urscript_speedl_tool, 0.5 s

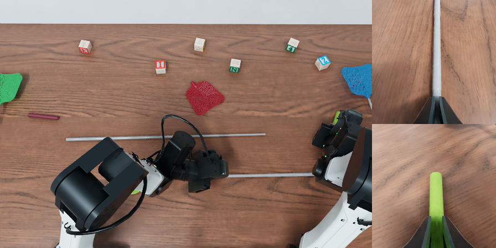R 420 880 376, 35 55 75, 90 0 -43, 12. L 82 880 234, 84 54 2, 2 1 -100, 6. Camera 893, -2 91 41, 100 2 0

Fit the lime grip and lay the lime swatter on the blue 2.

speedl(in_tool([0.056, -0.031, -0.095, 0.22, 0.00, -0.16]), a=5) # right
rq_move(236) # right
speedl(in_tool([0.061, -0.005, -0.115, -0.09, -0.06, 0.06]), a=5) # left
rq_move(249) # left
